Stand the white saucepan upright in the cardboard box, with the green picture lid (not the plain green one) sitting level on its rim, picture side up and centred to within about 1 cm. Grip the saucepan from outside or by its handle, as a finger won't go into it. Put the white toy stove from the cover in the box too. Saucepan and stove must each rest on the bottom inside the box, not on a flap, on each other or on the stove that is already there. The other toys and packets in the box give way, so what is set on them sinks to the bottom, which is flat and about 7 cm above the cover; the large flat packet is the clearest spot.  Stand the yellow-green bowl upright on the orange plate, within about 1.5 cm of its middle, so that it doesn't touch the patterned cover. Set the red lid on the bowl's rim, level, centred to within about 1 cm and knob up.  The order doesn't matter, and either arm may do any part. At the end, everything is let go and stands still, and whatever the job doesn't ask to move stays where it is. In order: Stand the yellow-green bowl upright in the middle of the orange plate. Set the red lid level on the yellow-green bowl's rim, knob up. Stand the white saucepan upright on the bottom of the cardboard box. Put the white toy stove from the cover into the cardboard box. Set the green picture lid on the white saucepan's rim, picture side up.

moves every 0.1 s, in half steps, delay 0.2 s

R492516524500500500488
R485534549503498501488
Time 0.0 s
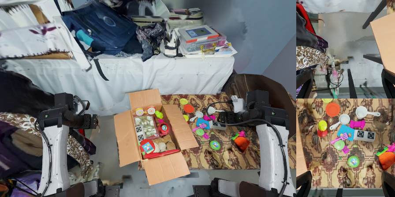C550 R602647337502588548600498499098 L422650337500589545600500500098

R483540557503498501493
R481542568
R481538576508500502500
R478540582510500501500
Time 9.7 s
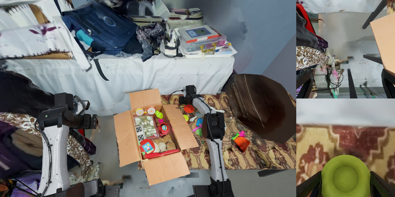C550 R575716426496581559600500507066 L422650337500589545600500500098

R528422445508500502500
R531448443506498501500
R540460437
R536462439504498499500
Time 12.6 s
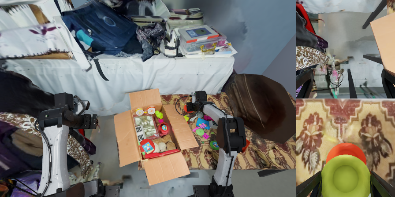C550 R584707403498581559600499505066 L422650337500589545600500500098

hold
R498496501
hold
hold
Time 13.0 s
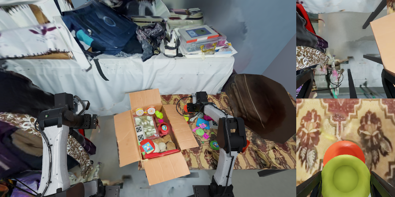C550 R585708402497581559600500506066 L422650337500589545600500500098

hold
hold
hold
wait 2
R503496501
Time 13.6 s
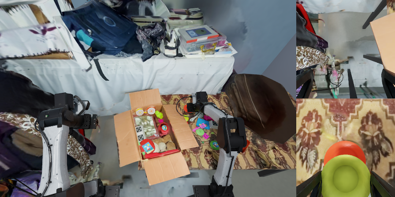C550 R585709402496581559600500507066 L422650337500589545600500500098

R503496501
R502496499
R500496500
R500494500
R500494500
R500494500
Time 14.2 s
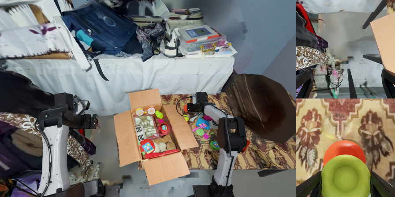C550 R585709402496581559600500507066 L422650337500589545600500500098

R498506511
R497518521
R496526527
R495520525
R495510525
R495500528
R494500531506500501500
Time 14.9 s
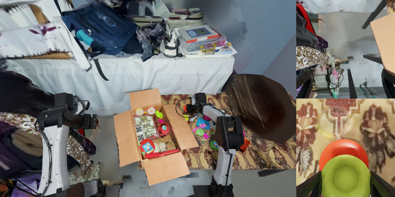C550 R585714403496582557600500507066 L422650337500589545600500500098

R495506528
R494508523
R494508523
R494504523
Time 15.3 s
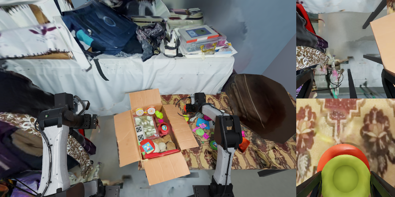C550 R585715406496581558600500507066 L422650337500589545600500500098

R495500521
R496496515
R495494513
R495494513
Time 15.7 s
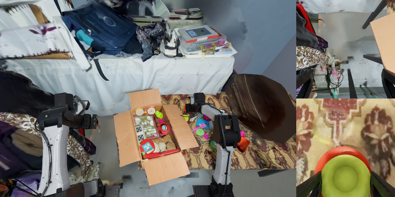C550 R585717408496581558600500507066 L422650337500589545600500500098

R495494513
R496494512
R495496511
R495496511
R495496511
R495496511
R495496511
R495496511
R497496509
R496496508
R496498508
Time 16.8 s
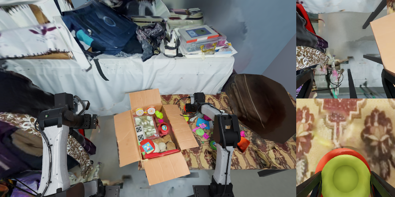C550 R585717408496581558600500507066 L422650337500589545600500500098

R496498508
R497498507
R497498507
R497498507
R497498507
R498498508
R497498507
R499498506
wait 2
R499498503502502499514
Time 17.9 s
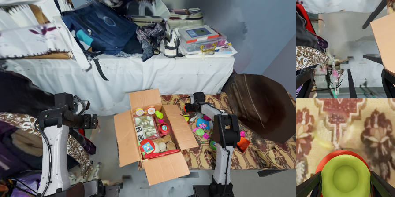C550 R585717409496581559600500507066 L422650337500589545600500500098

R499498503502502499514
R499498503500502500510
hold
hold
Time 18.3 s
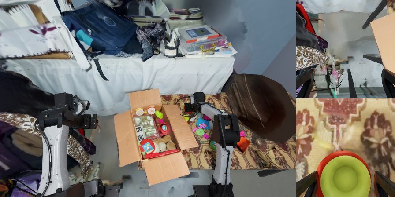C550 R585717409496580559600500507079 L422650337500589545600500500098

hold
R499472498503502501500
R498438501507500500500
R499406491509500499500
R499372481512500499500
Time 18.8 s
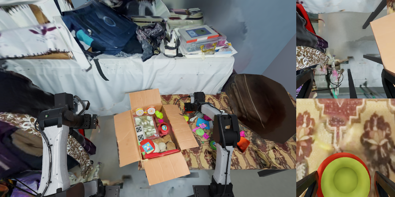C550 R585716410496580560600500507079 L422650337500589545600500500098

R499378452504500499500
R499400426494498499500
R498444412483498497500
R496484394472498497500
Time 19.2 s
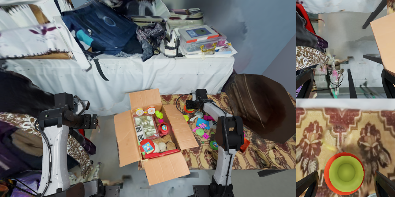C550 R585706408496579561600500507079 L422650337500589545600500500098

R496502387466498496500
R496500387469498497500
R494492388469496497500
R493490394471496496500
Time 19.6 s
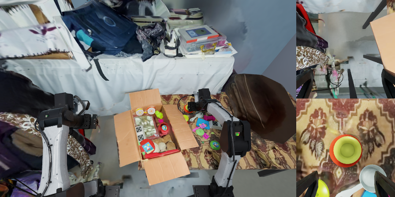C550 R585700395496585552600501507079 L422650337500589545600500500098

R493494401472496495500
R494498422478496496500
R493512442485496496500
R494520458491496497500
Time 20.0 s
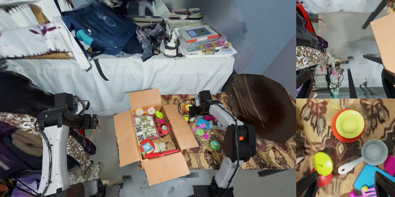C550 R584700383496591541600501507079 L422650337500589545600500500098

R492522467493496497500
R492514477
R493506486
R493508486
